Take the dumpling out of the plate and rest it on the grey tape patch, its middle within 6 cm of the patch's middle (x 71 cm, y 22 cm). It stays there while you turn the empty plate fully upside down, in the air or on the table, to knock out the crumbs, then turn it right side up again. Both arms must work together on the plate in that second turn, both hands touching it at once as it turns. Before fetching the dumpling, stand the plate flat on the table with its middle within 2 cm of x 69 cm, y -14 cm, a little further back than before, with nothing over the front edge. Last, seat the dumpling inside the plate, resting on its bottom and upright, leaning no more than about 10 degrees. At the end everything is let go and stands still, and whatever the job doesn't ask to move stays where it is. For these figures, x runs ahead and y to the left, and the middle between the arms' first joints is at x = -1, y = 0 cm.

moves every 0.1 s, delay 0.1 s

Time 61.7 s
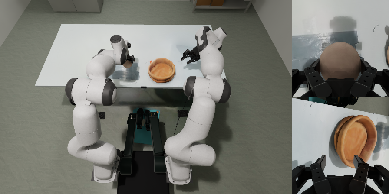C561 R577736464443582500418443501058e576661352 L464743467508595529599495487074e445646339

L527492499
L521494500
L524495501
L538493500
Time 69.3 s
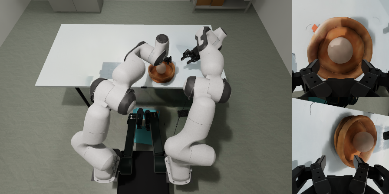C561 R577736464443582500418443501058e576661352 L531734456508595529599496488085e466652337

hold
hold
hold
hold
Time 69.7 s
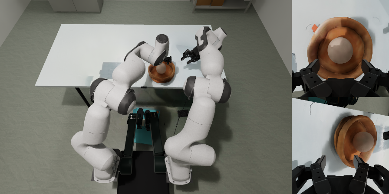C561 R577736464443582500418443501058e576661352 L531734456508595529599496488085e466652337

done
